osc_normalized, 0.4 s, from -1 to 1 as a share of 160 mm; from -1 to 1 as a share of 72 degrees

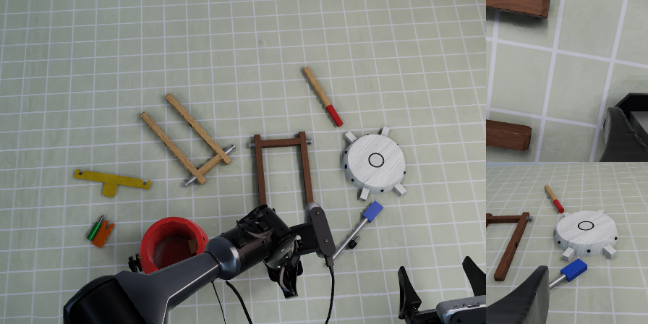R 177 -263 139, 94 14 -31, 12 -99 -8, 100. L 225 -42 36, 4 -18 -98, -98 -19 0, 28. Camera -5 42 1074, 37 -2 -93, -4 -100 0

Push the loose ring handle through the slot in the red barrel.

[0.000, 0.000, 0.000, 0.000, 0.000, 0.000, -1.00, -0.002, -0.002, 0.021, 0.000, 0.000, 0.000, 1.00]
